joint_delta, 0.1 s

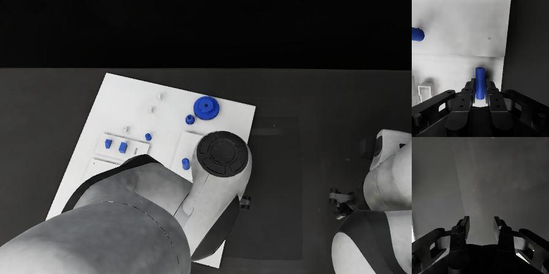R joints 7 -21 -11 -163 -7 142 -28, 357 -264 158, 0 0 -100, -25 -97 0, 36. L joints -40 20 5 -139 -4 159 -65, 404 -27 31, 0 0 -100, -21 -98 0, 13. Camera 236 -2 822, 38 -1 -93, -1 -100 0

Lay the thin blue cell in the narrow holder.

R500500500500500500500499 L507457508475508483512487
